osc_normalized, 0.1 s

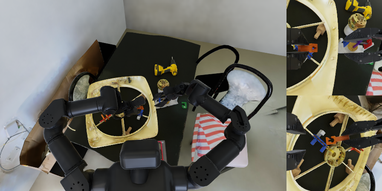R 503 -116 218, 4 65 -76, 93 25 26, 36. L 451 8 231, 47 -29 -83, -87 -29 -39, 14. Camera -105 -22 1185, 57 -1 -82, -4 -100 -2

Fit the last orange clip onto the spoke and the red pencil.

[0.052, -0.056, -0.022, -0.064, 0.025, -0.008, 0.30, -0.017, 0.088, 0.000, 0.044, -0.015, 0.053, 1.00]
